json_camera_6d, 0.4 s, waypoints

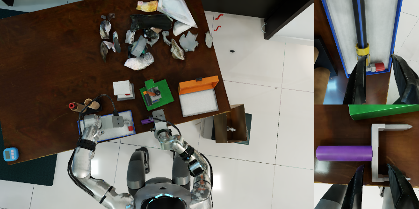R 5 88 1167, -18 -40 90, 97 -23 9, 28. L -250 110 1096, -1 25 97, 19 95 -24, 30. Camera 1189, 0 -10 -99
{"right": {"position": [0.005, 0.088, 1.167], "rotation": [-0.171, -0.885, -0.432, 0.969, -0.231, 0.091], "gripper": 0.028}, "left": {"position": [-0.250, 0.110, 1.096], "rotation": [0.981, -0.186, 0.058, 0.194, 0.950, -0.244], "gripper": 0.030}}

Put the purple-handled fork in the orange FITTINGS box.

{"right": {"position": [0.002, 0.087, 1.166], "rotation": [-0.178, -0.877, -0.446, 0.967, -0.240, 0.086], "gripper": 0.027}, "left": {"position": [-0.250, 0.110, 1.096], "rotation": [0.981, -0.186, 0.058, 0.194, 0.950, -0.244], "gripper": 0.030}}
